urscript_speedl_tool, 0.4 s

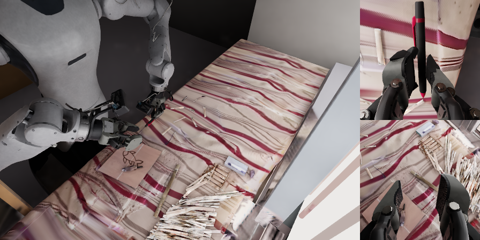R -125 544 437, 82 51 25, 27 3 -96, 45. L -118 803 764, -15 96 -22, -82 0 57, 9. Camera 859, 0 74 68, 100 0 0

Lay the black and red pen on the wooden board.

speedl(in_tool([0.000, 0.000, 0.000, 0.00, 0.00, 0.00]), a=5) # right
rq_move(158) # right
speedl(in_tool([0.060, -0.004, 0.018, 0.00, -0.01, 0.00]), a=5) # left
rq_move(255) # left
